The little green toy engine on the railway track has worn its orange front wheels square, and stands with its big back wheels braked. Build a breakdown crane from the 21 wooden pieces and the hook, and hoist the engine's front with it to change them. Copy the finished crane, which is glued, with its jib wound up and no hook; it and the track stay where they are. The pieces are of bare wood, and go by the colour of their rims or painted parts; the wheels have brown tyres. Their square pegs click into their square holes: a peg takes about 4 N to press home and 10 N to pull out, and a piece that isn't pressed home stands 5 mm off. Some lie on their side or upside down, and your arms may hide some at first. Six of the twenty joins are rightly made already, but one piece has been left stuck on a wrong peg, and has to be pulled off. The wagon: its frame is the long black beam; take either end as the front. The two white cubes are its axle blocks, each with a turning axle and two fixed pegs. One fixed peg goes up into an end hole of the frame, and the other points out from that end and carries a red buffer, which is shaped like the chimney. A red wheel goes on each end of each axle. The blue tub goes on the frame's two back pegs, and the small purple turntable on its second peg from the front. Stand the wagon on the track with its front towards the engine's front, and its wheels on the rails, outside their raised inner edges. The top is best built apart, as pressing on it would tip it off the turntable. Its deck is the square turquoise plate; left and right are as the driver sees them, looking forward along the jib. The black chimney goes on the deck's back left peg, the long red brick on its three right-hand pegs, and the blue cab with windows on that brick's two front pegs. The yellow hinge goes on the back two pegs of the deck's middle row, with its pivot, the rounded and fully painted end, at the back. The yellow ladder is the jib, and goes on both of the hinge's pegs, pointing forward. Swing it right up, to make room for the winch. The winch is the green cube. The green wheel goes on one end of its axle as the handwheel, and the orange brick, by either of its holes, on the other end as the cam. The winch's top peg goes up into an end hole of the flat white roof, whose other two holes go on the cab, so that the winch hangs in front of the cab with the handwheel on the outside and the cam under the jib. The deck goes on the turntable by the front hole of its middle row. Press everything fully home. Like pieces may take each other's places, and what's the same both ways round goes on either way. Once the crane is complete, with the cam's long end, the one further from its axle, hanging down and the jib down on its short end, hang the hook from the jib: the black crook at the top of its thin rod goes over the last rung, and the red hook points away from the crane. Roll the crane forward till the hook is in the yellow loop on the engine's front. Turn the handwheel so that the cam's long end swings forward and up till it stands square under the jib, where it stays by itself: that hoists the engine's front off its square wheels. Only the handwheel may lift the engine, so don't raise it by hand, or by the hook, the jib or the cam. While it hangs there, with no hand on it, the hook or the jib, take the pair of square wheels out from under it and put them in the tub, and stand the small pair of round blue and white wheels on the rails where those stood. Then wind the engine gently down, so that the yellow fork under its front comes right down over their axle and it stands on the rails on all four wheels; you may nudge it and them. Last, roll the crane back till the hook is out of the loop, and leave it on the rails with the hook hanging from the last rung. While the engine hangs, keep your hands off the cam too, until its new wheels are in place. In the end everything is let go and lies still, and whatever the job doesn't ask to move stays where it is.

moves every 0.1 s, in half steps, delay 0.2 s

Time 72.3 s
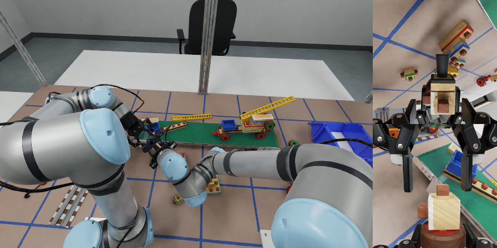C548 R470689373475571566569466563051 L462681375568561459568469566059

L511510491
L511508493
L509508493
L509508493
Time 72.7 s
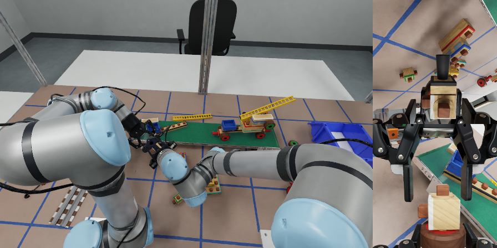C548 R470689373475571566569466563051 L464683374568561459568469566059

L509506493
L508506495
L508506495
L508506495
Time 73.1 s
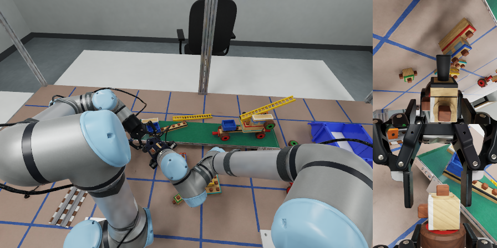C548 R470689373475571566569466563051 L465684374568561459568469566059

L506504495
L506504495
L506504495
L506504495
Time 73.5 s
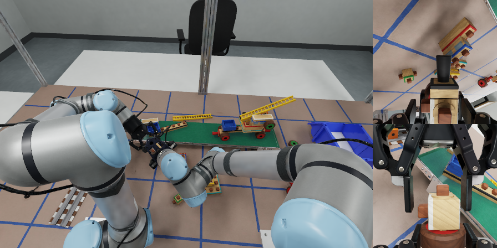C548 R470689373475571566569466563051 L466684373568561459568469566059

L506504495
L506504495
L504502498
L504504498
